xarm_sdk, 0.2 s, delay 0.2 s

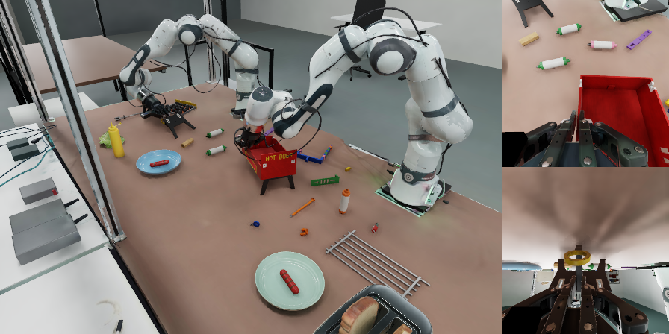R 447 -650 65, -23 90 -36, -97 -25 0, 10. L 374 -43 111, -16 -46 -87, -94 33 0, 5. Camera 1126 908 806, -53 -65 -55, -78 63 0
right.set_servo_cartesian([447.2, -650.0, 64.5, 179.3, 68.6, -76.2])
right.set_gripper_position(98)
left.set_servo_cartesian([374.4, -43.5, 111.5, -179.8, -29.4, -109.4])
left.set_gripper_position(52)

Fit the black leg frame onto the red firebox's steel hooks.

right.set_servo_cartesian([447.4, -650.1, 64.3, 179.3, 68.6, -76.2])
right.set_gripper_position(1)
left.set_servo_cartesian([370.5, -57.8, 138.0, -180.2, -33.4, -99.1])
left.set_gripper_position(0)
